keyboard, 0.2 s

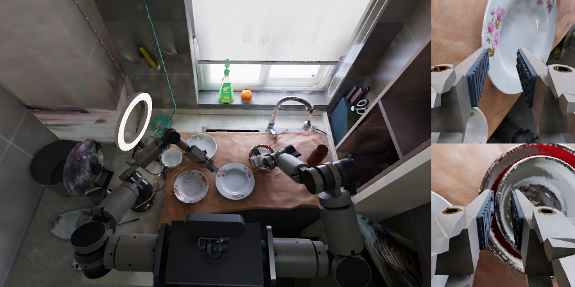R 183 1146 574, -5 86 51, 94 -13 30, 15. L -30 1164 517, 66 69 -29, 64 -72 -26, 25. Camera 1238, -2 87 50, 100 2 0

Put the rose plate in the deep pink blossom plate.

R> z6
